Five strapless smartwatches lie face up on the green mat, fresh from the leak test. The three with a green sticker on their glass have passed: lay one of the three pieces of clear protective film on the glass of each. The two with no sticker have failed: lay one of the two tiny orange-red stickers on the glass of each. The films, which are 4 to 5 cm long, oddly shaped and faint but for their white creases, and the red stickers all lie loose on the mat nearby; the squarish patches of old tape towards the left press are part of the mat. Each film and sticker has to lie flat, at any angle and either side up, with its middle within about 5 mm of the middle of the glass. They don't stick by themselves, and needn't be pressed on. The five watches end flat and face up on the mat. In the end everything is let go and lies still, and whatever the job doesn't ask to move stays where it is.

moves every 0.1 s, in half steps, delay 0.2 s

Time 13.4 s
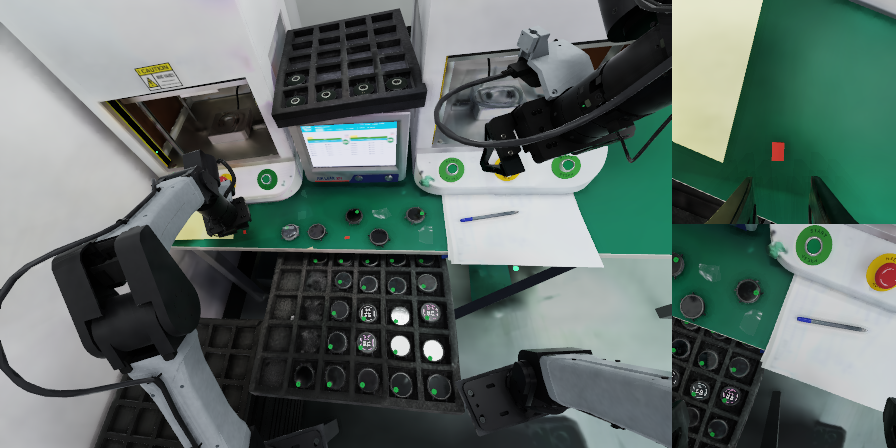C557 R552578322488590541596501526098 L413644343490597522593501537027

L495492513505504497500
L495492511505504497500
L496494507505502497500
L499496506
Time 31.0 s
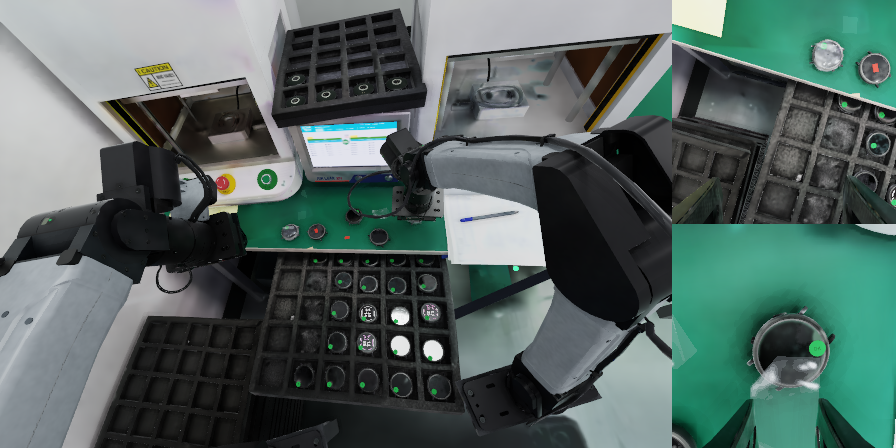C557 R525643341506596526599498485031 L435598307491590543597499523060

R503478513
R501480511
R500484506
R498488501
R498492500
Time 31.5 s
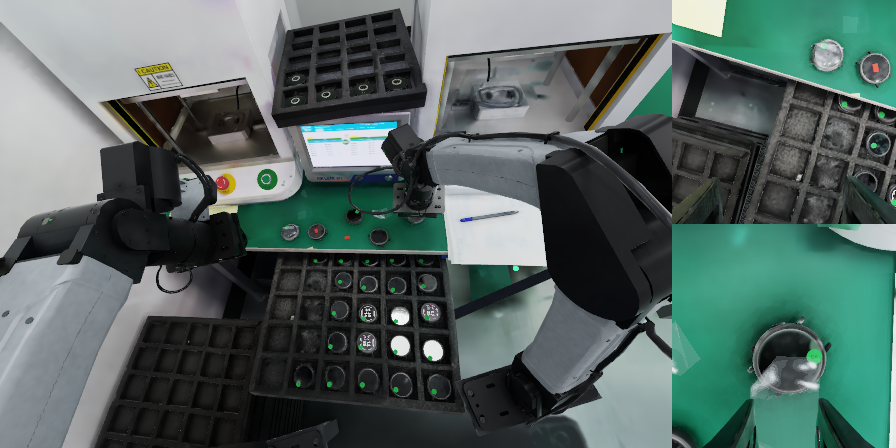C557 R526641343505596527599499485031 L435598307491590543597499523060

R498492501
R498494501
R498494501
R498494501
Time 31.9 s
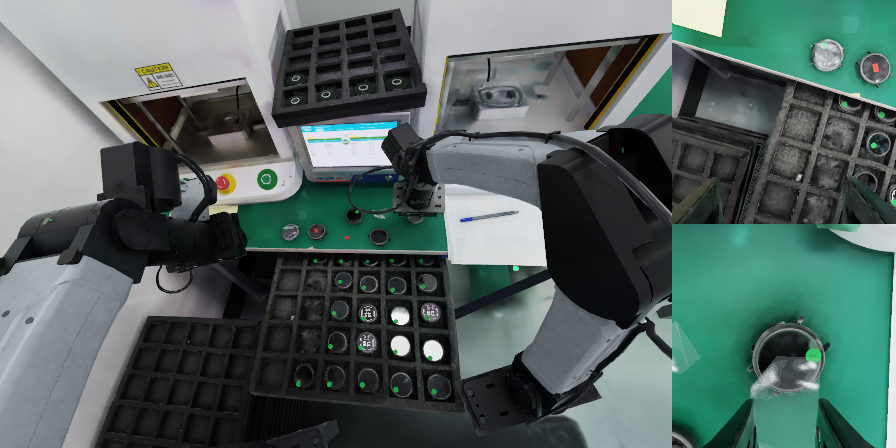C557 R526641342506596526599498485031 L435598307491590543597499523060

R498494501
R498494501
R498494501
R498496501
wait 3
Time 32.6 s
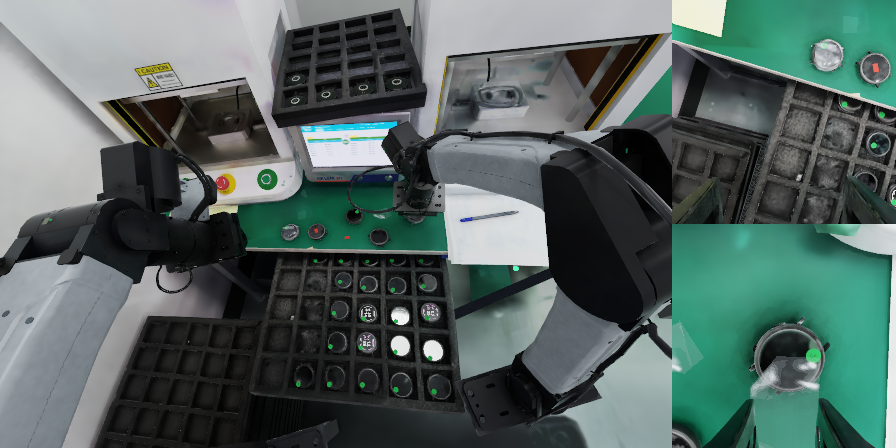C557 R526640343505596527599499485031 L435598307491590543597499523060

R502518507
R505534514
R508542516
R509552515
R509556506
R506556500492498498500
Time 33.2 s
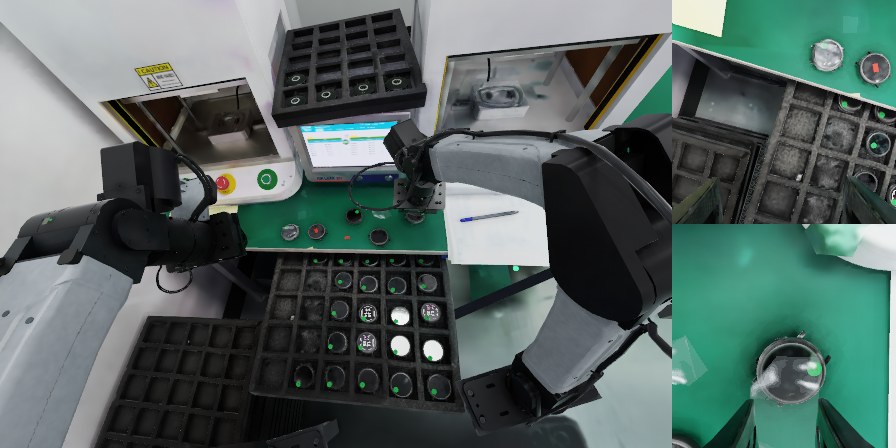C557 R526640345504595530599501485031 L435598307491590543597499523060

R505548495492498498500
R506544491492500498500
R507542487492500498500
R507542487490500498500
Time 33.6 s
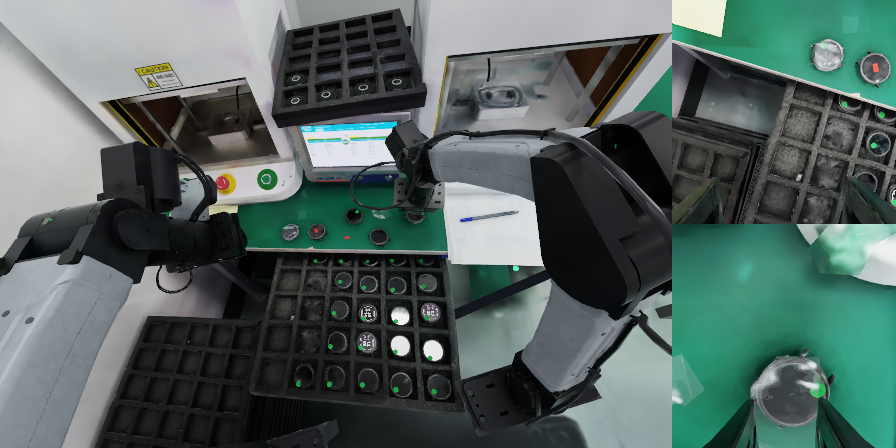C557 R526642347503595531599501485031 L435598307491590543597499523060

R508542485490500498500
R508540485491500496500
R506536485493498496500
R504522491
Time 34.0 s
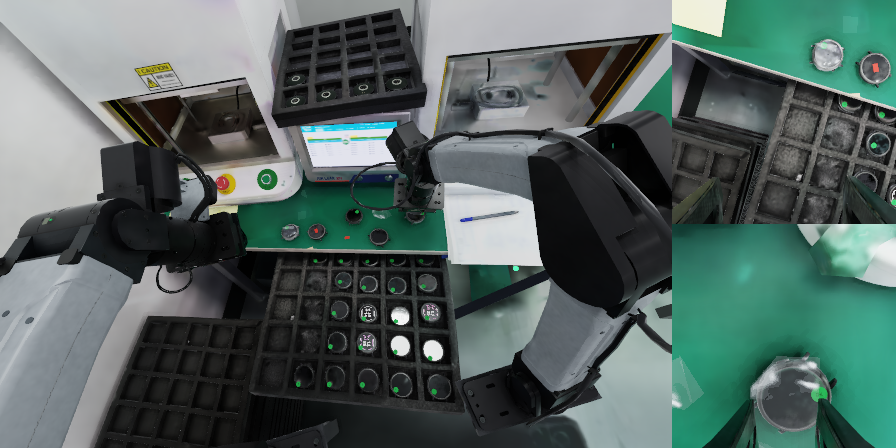C557 R527645347504595530599501484031 L435598307491590543597499523060

R500506498
R497498503
hold
hold
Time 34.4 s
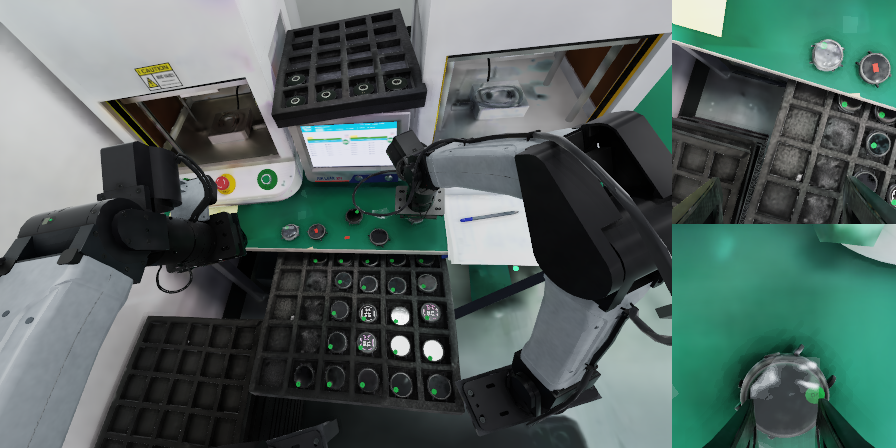C557 R527648346504596527599500485031 L435598307491590543597499523060

hold
R500498500500500500515
R500498500500500500515
R500498500500500500510
